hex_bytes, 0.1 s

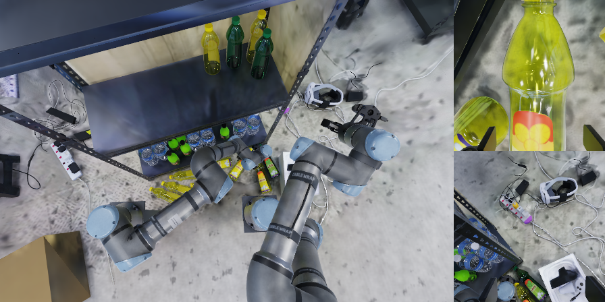R 413 836 317, 6 87 49, 92 14 -37, 87. L 112 1607 341, -39 92 -6, 80 30 -53, 87. Camera 1677, 0 97 26, 100 0 0

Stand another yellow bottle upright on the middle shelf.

8008008008008008000107FC804841800800800000
